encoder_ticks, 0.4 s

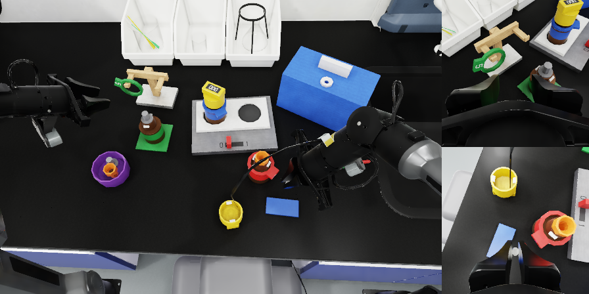R joints 20 90 -56 33 60 78, 237 -104 103, -5 46 -88, 96 26 8, 8. L joints 27 101 -73 -56 65 -81, 408 326 167, 54 -58 -61, -74 -68 0, 41. Camera -9 4 697, 48 6 -87, 4 -100 -4
2274,3067,1405,2422,2734,2933,8,2358,3195,1217,1410,2783,1127,41

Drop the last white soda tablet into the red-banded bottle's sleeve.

2315,3164,1196,2414,2757,3166,0,2358,3195,1217,1410,2783,1127,42
